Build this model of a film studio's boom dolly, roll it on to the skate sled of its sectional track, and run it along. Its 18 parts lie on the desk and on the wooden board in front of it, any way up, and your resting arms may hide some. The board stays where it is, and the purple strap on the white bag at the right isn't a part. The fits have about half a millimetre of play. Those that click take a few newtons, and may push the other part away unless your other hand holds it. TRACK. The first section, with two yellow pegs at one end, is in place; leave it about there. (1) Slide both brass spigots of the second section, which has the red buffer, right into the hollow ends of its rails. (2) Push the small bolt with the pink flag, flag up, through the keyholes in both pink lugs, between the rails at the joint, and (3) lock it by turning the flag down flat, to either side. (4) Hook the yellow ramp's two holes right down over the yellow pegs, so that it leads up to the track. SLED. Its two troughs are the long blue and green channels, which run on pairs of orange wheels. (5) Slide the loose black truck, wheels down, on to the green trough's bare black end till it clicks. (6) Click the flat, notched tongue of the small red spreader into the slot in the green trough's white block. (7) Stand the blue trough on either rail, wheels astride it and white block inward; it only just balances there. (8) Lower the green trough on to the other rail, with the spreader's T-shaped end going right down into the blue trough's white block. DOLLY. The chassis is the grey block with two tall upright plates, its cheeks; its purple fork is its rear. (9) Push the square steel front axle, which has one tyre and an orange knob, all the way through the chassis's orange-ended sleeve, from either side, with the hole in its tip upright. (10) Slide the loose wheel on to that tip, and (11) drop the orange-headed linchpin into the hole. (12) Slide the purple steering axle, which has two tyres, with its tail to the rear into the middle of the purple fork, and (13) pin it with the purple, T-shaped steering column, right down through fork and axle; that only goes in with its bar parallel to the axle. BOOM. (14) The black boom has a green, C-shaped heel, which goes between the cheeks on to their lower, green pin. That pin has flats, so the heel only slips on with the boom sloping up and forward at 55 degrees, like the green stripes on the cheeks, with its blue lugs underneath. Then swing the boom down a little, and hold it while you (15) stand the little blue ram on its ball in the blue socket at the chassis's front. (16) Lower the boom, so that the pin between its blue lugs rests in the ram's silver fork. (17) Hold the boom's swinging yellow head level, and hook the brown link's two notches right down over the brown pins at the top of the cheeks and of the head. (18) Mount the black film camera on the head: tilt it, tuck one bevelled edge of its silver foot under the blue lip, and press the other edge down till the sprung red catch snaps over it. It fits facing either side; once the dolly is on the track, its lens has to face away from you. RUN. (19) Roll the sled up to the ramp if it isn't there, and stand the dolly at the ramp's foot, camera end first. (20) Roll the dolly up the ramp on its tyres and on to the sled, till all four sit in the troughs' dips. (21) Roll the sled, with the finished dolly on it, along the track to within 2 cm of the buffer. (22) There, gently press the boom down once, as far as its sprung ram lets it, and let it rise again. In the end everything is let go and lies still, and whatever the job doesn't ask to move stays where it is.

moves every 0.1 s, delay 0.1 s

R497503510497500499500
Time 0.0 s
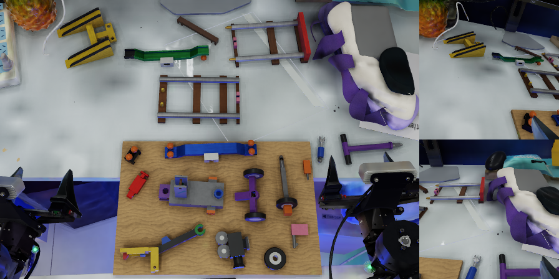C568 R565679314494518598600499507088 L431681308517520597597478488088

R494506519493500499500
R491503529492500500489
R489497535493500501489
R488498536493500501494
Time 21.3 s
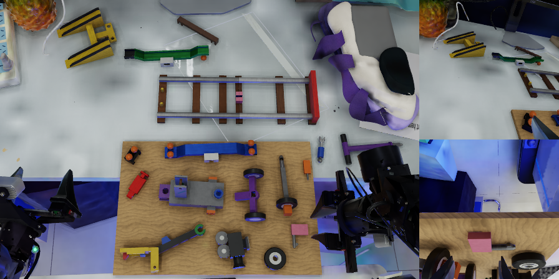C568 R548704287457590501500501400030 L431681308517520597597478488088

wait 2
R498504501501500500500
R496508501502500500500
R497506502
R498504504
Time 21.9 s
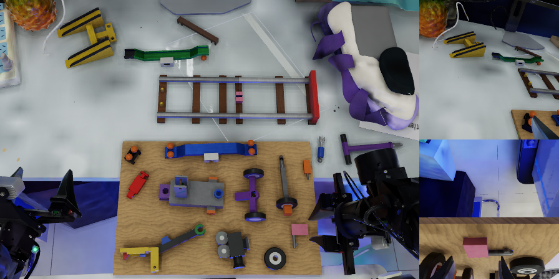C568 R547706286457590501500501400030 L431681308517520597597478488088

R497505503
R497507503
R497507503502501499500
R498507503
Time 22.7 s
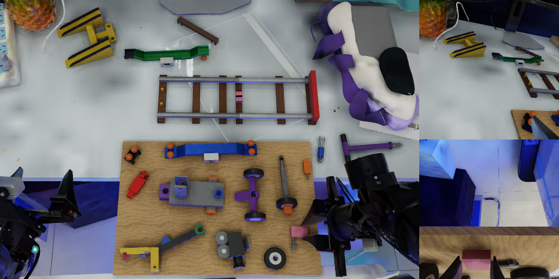C568 R545709286455589501500502400019 L431681308517520597597478488088

R502502505503500498481
R502502505503500498481
R503503505503500498490
R503502504502500498490
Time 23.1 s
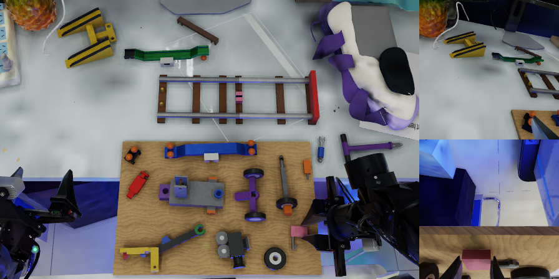C568 R545709286455589502500502400019 L431681308517520597597478488088

R503502504502500498490
R503502504502501498490
R503502504502501498490
R503502504502500498490
R503502504502500498490
R503502504502500498490
R503502504502500498490
R503502504502500498490
R503502504502500498490
R503502504502500498490
R503502504503500498490
R503499505503500498490
R503496504502500498490
R504485505503500497490
R503474505503500497490
R503470507504496495490
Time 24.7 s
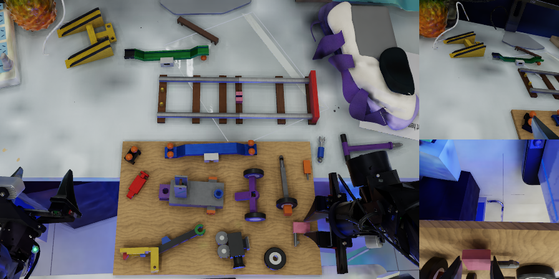C568 R546706288458590505499505400019 L431681308517520597597478488088

R505472509506493492490
R503477513508490491490
R501482514509488490490
R497487515509486490490
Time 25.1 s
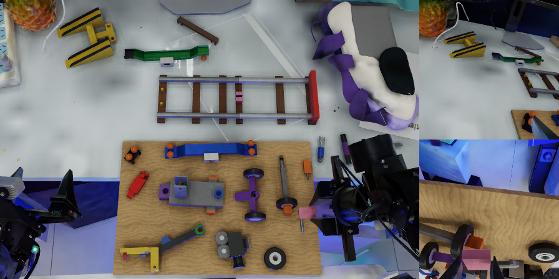C568 R547697293466593511509515402019 L431681308517520597597478488088

R496488516509486490490
R494489517510486491490
R493490518510486491490
R492491519510486491490
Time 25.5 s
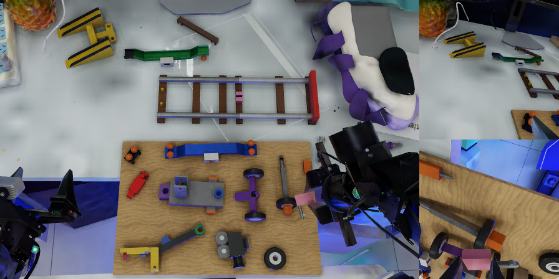C568 R545693299475595517528524407019 L431681308517520597597478488088

R491491520511486491490
R490492521512486491490
R489492521512486491490
R488492522512486491490
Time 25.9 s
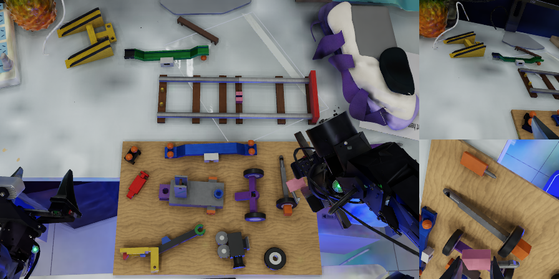C568 R541692306482595526547532418019 L431681308517520597597478488088

R488492522512487491490
R487493523513487490490
R487493524513487490490
R486493525513488490490
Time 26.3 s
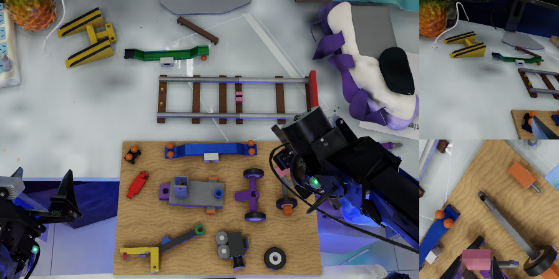C568 R536691313487592537564536432019 L431681308517520597597478488088

R485493525514488490490
R484494526514489490490
R484494527514489490490
R483494528515490489490
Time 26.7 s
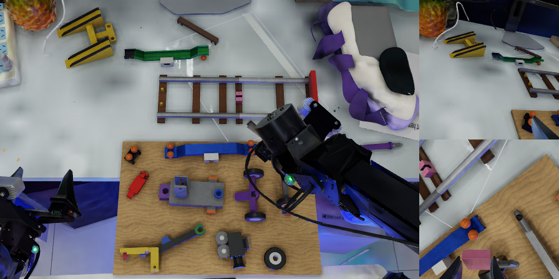C568 R530691321492587549578537449019 L431681308517520597597478488088

R482493528515490489490
R481494529515491489490
R481495530515491489490
R481496530516492488490
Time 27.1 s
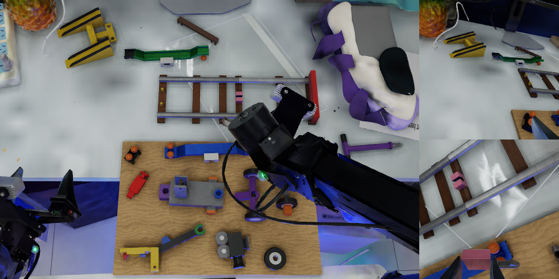C568 R523691330496578562588532465019 L431681308517520597597478488088

R480496531516492488490
R479497532516493487490
R479498532516493487490
R479500532515493487490
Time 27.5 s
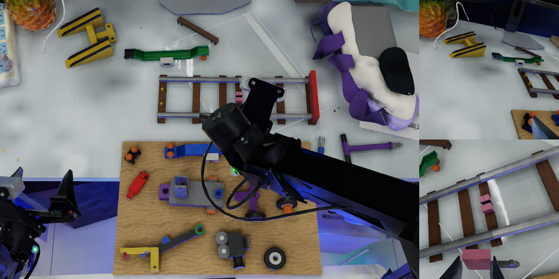C568 R515694340500566575595523480019 L431681308517520597597478488088

R480501530514494488490
R486498521511496492490
R490499517509496493490
R491500516508496494490
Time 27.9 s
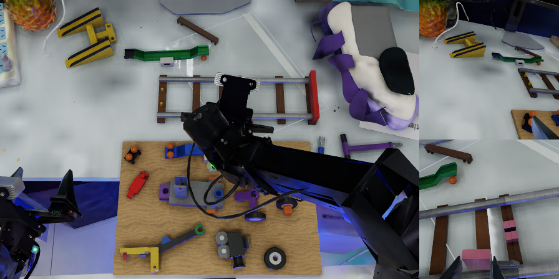C568 R509697349502555583599512490019 L431681308517520597597478488088

R491503515507497494490
R493501513507497495490
R494498511506498497490
R496498509505498498490
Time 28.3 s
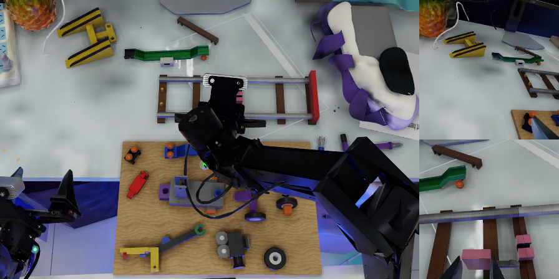C568 R506701353502549587600505495019 L431681308517520597597478488088

R498499508504498498490
R498499507503498498490
R498501506503498498490
R497502506503498498490
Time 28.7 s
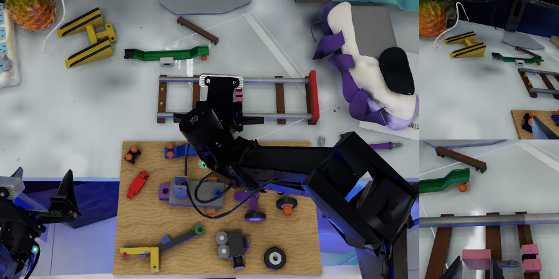C568 R505702355501546589600502498019 L431681308517520597597478488088

R497499505502499499490
R498496503
R498494502
R499495502
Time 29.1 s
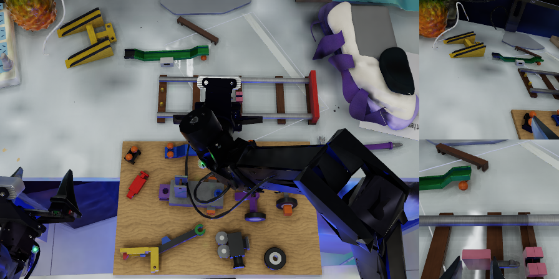C568 R505704356501545589600500499019 L431681308517520597597478488088

R499495502
R499495502
R499495502
R499496501
R499497501
R500497501
R500498500
hold
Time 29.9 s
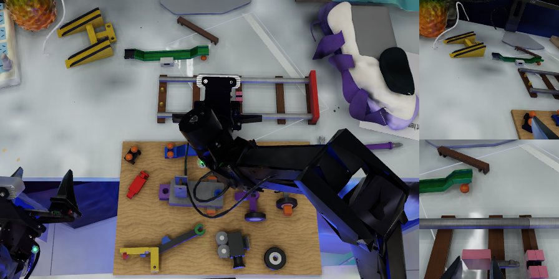C568 R505703356501545590600500499019 L431681308517520597597478488088

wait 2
R501501500
R502503500500501500490
R504505500
R505507500500502499490
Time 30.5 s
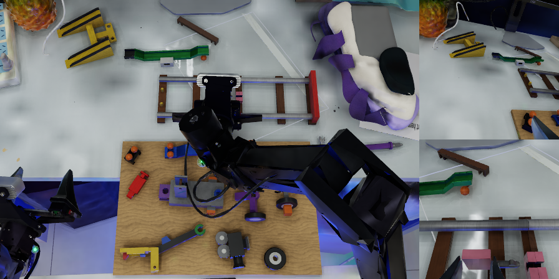C568 R505703356501544590600500499019 L431681308517520597597478488088

R504507500
R502506499
R501504499
R501504499
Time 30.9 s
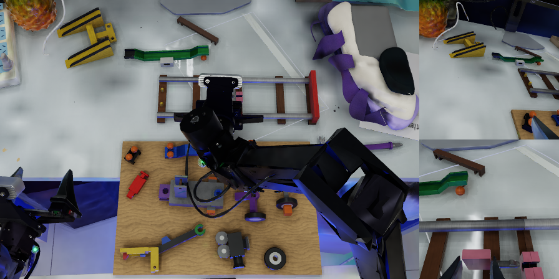C568 R506703357502543590600500497019 L431681308517520597597478488088

R501504499
R501504499
R500503499
hold
hold
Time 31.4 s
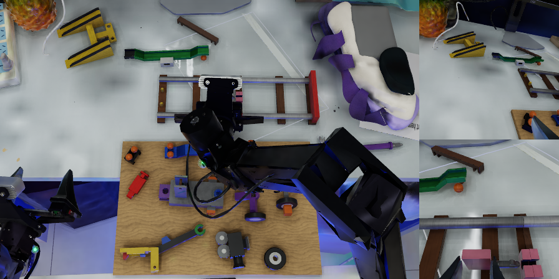C568 R506704356503544590600499497019 L431681308517520597597478488088

hold
R501500500
R502500500
R503500500
R505499500
R507499500
R508499500
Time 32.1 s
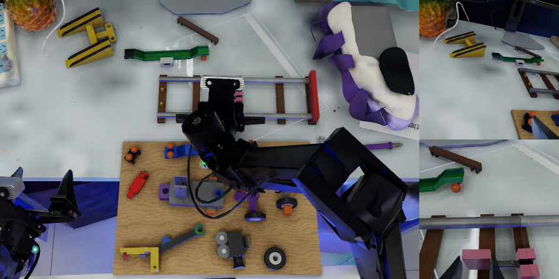C568 R507704356503543590600500497019 L431681308517520597597478488088

R508499500
R508499500
R505499500
R505499500
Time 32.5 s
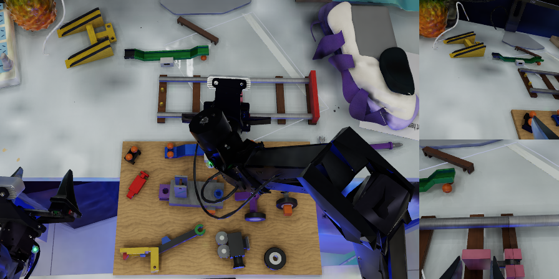C568 R510704356503544590600500497019 L431681308517520597597478488088

R507499500
R506499500
R504499500
R503499500
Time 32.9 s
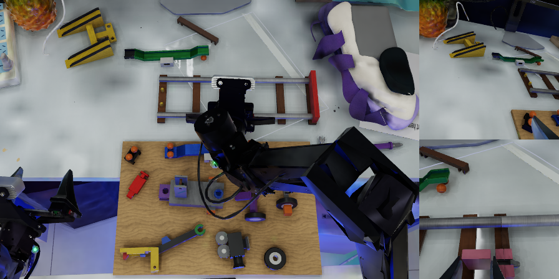C568 R512704356503544590600500497019 L431681308517520597597478488088

R503499500
R502499500
hold
hold
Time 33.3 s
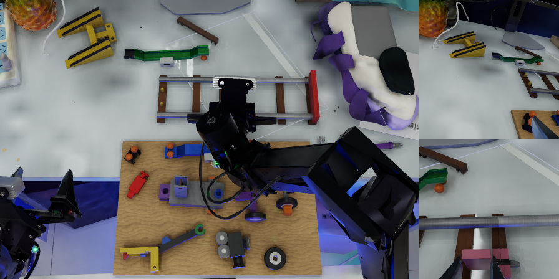C568 R512704356503544590600500497019 L431681308517520597597478488088

hold
hold
hold
hold
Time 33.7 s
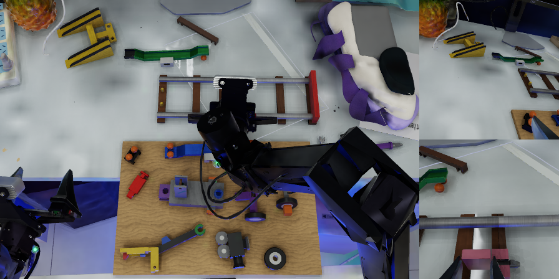C568 R513704356503544590600500497019 L431681308517520597597478488088

R500499501497500500490
R500499502493500500490
R501500503486500500490
R501500503481500500490
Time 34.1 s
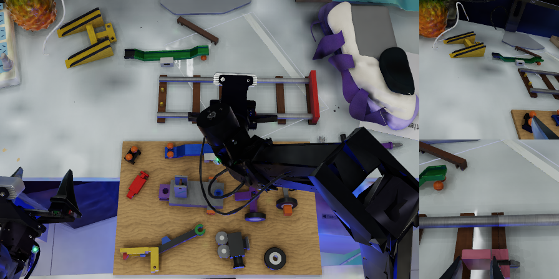C568 R513704357502550587600500497019 L431681308517520597597478488088

R501501502479500499490
R501502500478500499490
R501504500478499499490
R501505500478499499490
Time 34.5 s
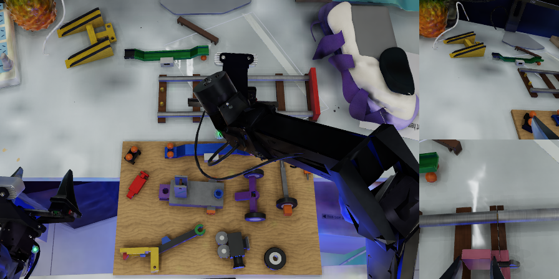C568 R513704359502570571600500497019 L431681308517520597597478488088

R501505500478499499490
R501506498478499498490
R501506498477498498490
R502506498477498498490
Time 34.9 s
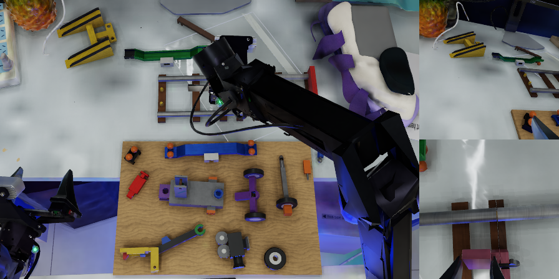C568 R512704360502587550600500497019 L431681308517520597597478488088

R502505496478498499490
R502505496478498499490
R502505496480498499508
R502505495481498499500
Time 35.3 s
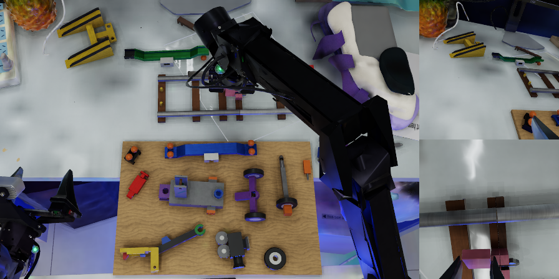C568 R512705361501597526600500497019 L431681308517520597597478488088

R502505495484498498500
R501505496487499499500
R502507498492499499500
R502509499495499499500
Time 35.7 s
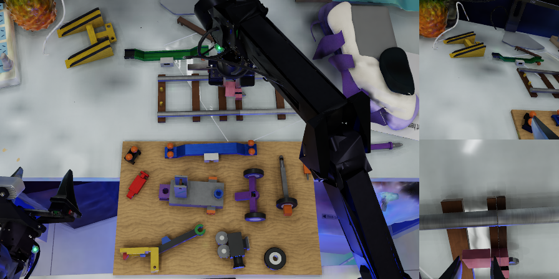C568 R512706362502599510600499499020 L431681308517520597597478488088

R501508499
R501509500
R502510500
R501510500
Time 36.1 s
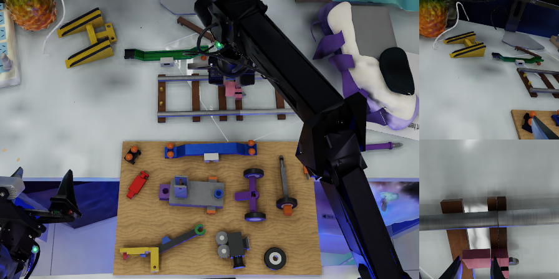C568 R512706362502600508600498499020 L431681308517520597597478488088

R501509500
R501509500
R501509500
R501509500
R501508500
R501506499
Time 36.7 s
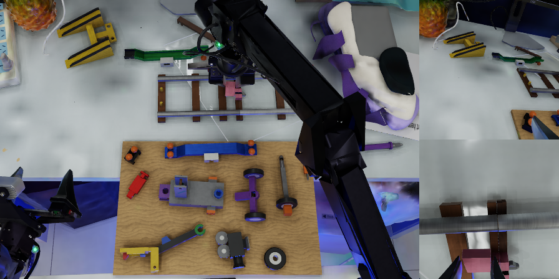C568 R512707362502600508600498499020 L431681308517520597597478488088

R501505498
R501504498
R501503497
R501502497
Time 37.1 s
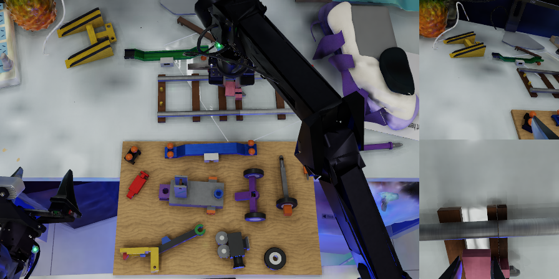C568 R512708363502600508600498499020 L431681308517520597597478488088

R501500497
R500499497
R500499498
R500499498
R500499498
R500499498
R501499498
R501499498
R500499498
R500499498
R501499498
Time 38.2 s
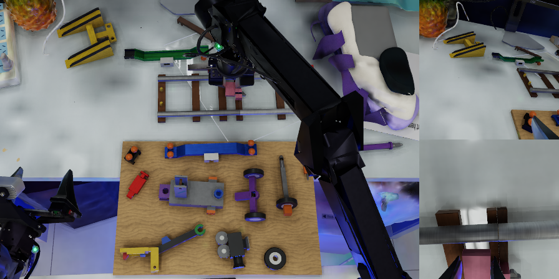C568 R512709363502600507600498499020 L431681308517520597597478488088

hold
hold
hold
R499499501501500501514 L501502511497499500495
R499499501501500501506 L502505522494498500495
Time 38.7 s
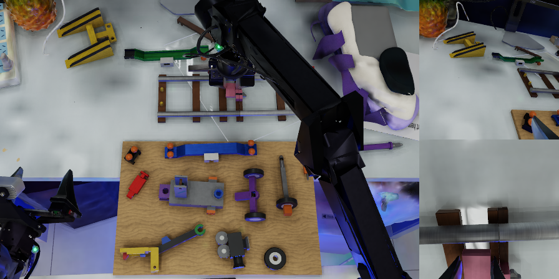C568 R513709362502600507600498500022 L431682308517522596597478488087

R499497503 L501502532494496500488
R501498503 L501498537496495500491
R500498503 L502498540495495500495
R499498503 L501495526498497500500
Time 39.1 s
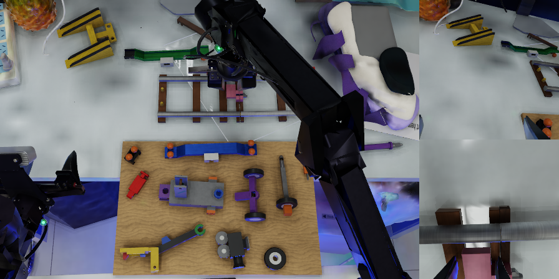C568 R513710362502600506600498500026 L432686319513535593597478495075

R499496503 L501496526498497500492
R499494503 L501502531494496501493
R499493502 L502504538493495501500
R498496502 L501501524496496501500
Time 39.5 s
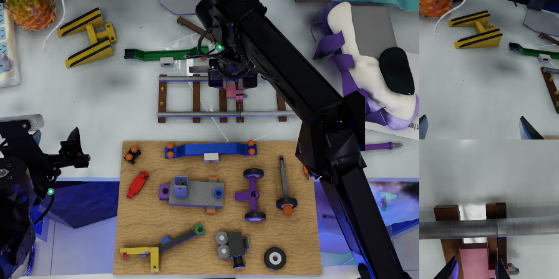C568 R513709361503600506600497499026 L432687331509542590598478500069

R498493502503500502500 L501502524496496501493
R498490501505500503500 L501505531493496501493
R499487501507500504500 L502508537491495502500
R497491504506500503500 L500506522494497501500
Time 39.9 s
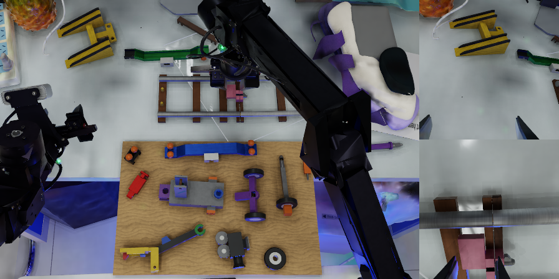C568 R514707360502600507600498499026 L433689342505549587598480506062

R496491505509500504500 L500506521494496501493
R497492502511500506500 L501507528492496502493
R497487503514499507500 L502508536490495503500
R494489507512499506500 L501507521493497502500
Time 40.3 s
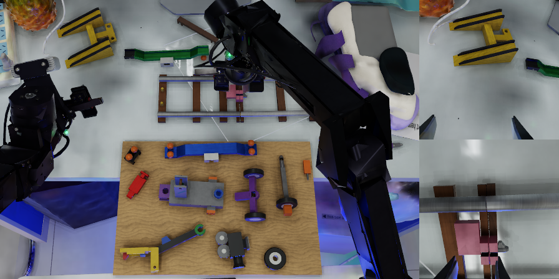C568 R515704358497599515600503499026 L433691353500557582598482512056

R494492507509499504500 L501508520493496502493
R496495505507500504500 L501508527492496502493
R496493503508500504500 L502509534491495503500
R496493505507500503500 L500507519493496502500
